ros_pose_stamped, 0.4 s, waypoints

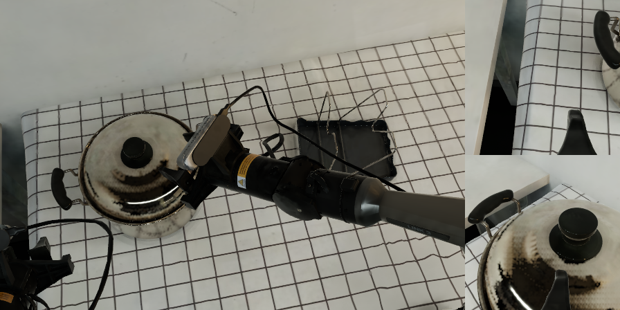R 341 79 222, 59 67 -45, 74 -67 -1, 62. L 238 314 225, 72 4 -69, 7 -100 1, 41. Camera 17 67 835, 44 -10 -89, -22 -98 0
right_pose: {position: {x: 0.3410, y: 0.0789, z: 0.2219}, orientation: {x: -0.777, y: -0.345, z: -0.479, w: 0.218}}
right_gripper: {position: 0.0618}
left_pose: {position: {x: 0.2376, y: 0.3135, z: 0.2252}, orientation: {x: -0.919, y: -0.032, z: -0.393, w: 0.010}}
left_gripper: {position: 0.0414}

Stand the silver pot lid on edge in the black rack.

right_pose: {position: {x: 0.3400, y: 0.0869, z: 0.2258}, orientation: {x: -0.769, y: -0.348, z: -0.487, w: 0.224}}
right_gripper: {position: 0.0625}
left_pose: {position: {x: 0.2374, y: 0.3142, z: 0.2258}, orientation: {x: -0.919, y: -0.034, z: -0.393, w: 0.008}}
left_gripper: {position: 0.0419}
